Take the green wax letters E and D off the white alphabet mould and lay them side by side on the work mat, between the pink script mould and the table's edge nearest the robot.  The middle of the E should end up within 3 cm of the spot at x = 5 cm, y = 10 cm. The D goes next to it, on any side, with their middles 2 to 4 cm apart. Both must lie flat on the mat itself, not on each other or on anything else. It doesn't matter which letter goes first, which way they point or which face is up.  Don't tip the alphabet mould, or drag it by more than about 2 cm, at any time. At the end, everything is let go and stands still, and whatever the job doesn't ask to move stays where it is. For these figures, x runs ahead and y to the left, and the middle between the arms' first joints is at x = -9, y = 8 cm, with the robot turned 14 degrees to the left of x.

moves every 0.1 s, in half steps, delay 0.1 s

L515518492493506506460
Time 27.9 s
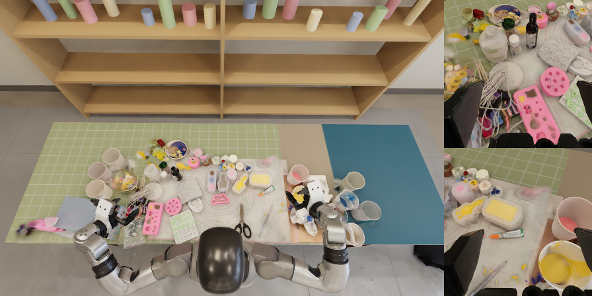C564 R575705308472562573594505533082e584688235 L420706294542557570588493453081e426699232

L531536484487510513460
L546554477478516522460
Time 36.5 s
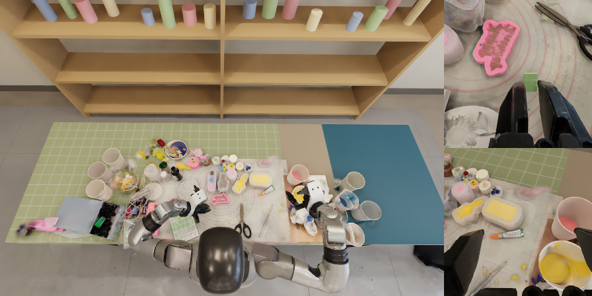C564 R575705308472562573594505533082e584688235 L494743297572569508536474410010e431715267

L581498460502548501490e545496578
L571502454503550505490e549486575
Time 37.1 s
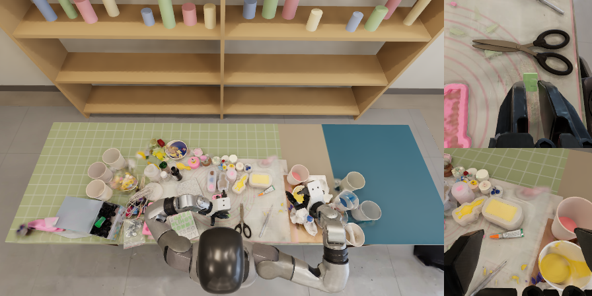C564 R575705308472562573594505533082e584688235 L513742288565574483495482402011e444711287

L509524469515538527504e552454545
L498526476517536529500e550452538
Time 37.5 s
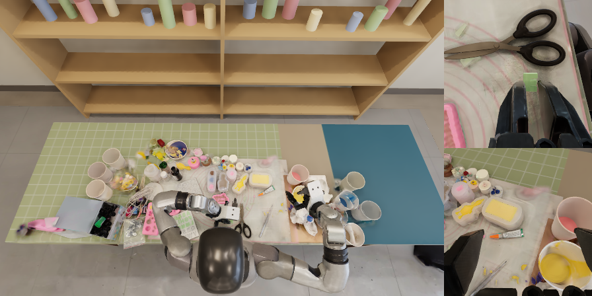C564 R575705308472562573594505533082e584688235 L515745283548585479474490404011e453703295

L482524500519522528504e540456519
L479520505518518524500e534460513
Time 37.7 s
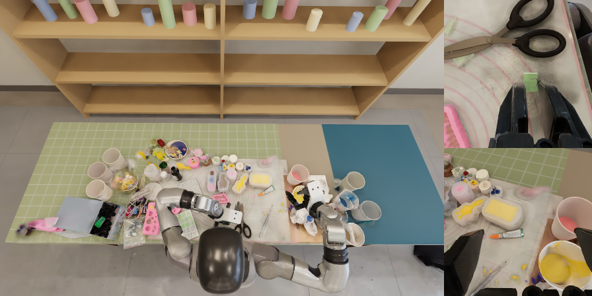C564 R575705308472562573594505533082e584688235 L513747283538590480467494406010e456699297

L480518509516516523490e529464510
L484512510514512517490e524472507
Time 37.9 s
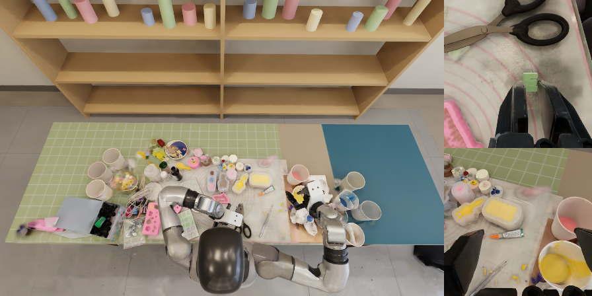C564 R575705308472562573594505533082e584688235 L511749283530594484462496407011e459696298

L488508509511510514504e519478504
L492504508508506508500e511486502
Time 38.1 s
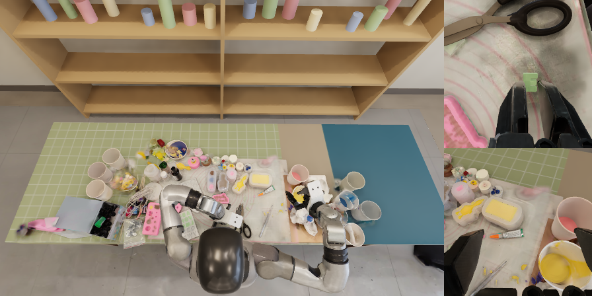C564 R575705308472562573594505533082e584688235 L510750284525596486459497409011e461693299

L497502505505504505490e506490501
L501500506
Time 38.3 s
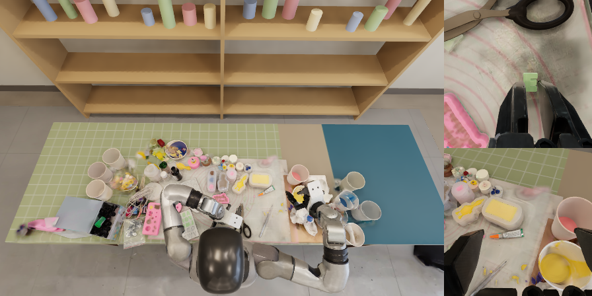C564 R575705308472562573594505533082e584688235 L509751284522597487458497409011e462692299

L503498505504502499504
L503496505
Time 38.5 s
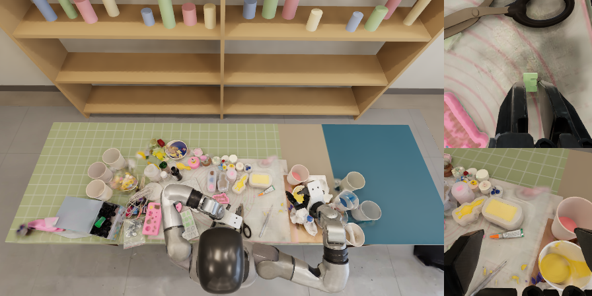C564 R575705308472562573594505533082e584688235 L509751284522597487458497409011e462692299

L505496503503500497490
L503496503
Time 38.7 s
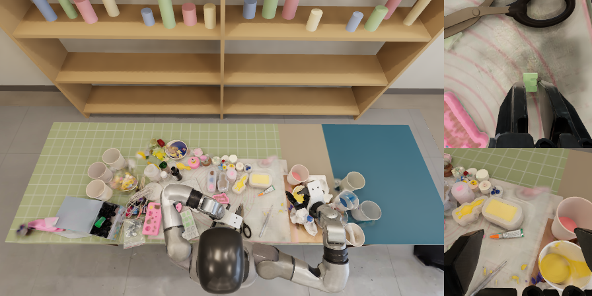C564 R575705308472562573594505533082e584688235 L509751284522597487458498409011e462692299

L503496503502502500504
L502496501
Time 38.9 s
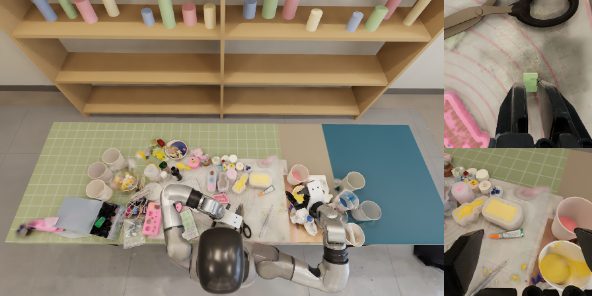C564 R575705308472562573594505533082e584688235 L509751285522597488459498409011e462692299

L504496501502502500490
L505496503
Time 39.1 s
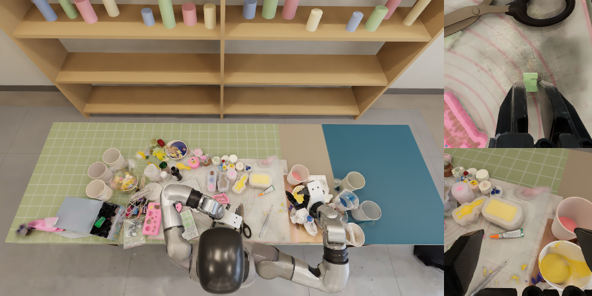C564 R575705308472562573594505533082e584688235 L509751284522597487459497409011e462692299

L505496503504502499504
L505496503
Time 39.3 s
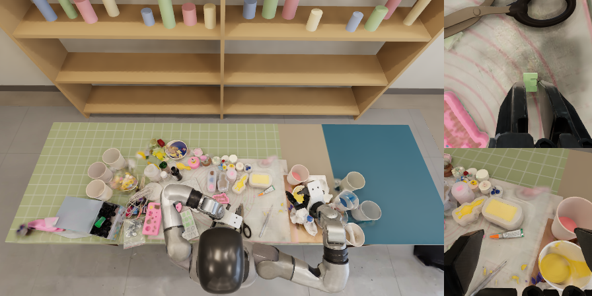C564 R575705308472562573594505533082e584688235 L509751284522597487459498409011e462692299

L503496503502502500490
L503496503
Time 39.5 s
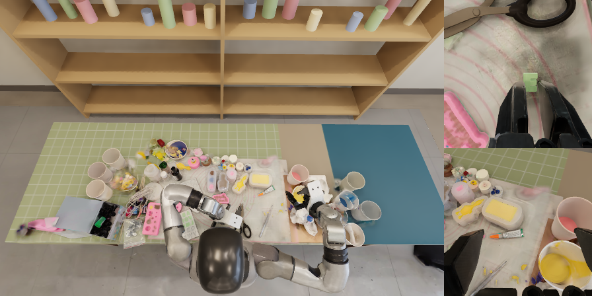C564 R575705308472562573594505533082e584688235 L509751284522597487458498409011e462692299

L503496505504502499504
L505496503
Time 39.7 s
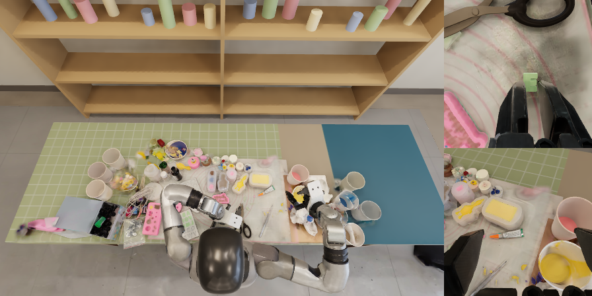C564 R575705308472562573594505533082e584688235 L509751284522597487458497409011e462692299

L505496503504502499490
L505504505
